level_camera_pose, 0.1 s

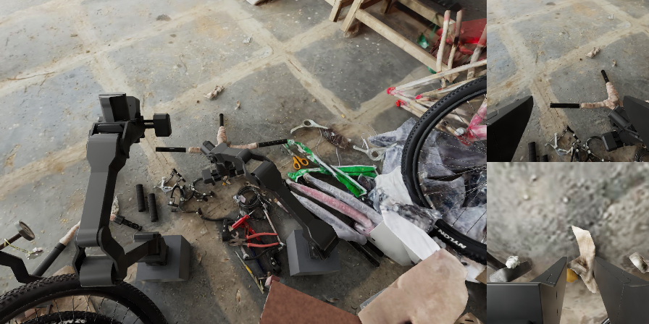R -80 1102 484, 1 100 0, 96 -1 29, 23. L -295 633 469, -4 63 77, 100 1 5, 86. Camera 1119, 1 89 46, 100 -1 0
R480775371501600500596499529023 L426658367496563577600501505086

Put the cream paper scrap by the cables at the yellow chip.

R480776371501600500596499529020
